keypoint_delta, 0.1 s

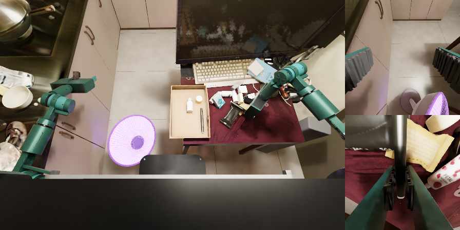R 399 797 340, 1 100 -3, 62 1 78, 13. L -454 729 500, 1 65 76, 100 -1 -1, 80. Base. Camera 842, 0 93 37, 100 0 0

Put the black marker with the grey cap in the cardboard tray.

R500477500502500504497500497 L500500500500500500500500500
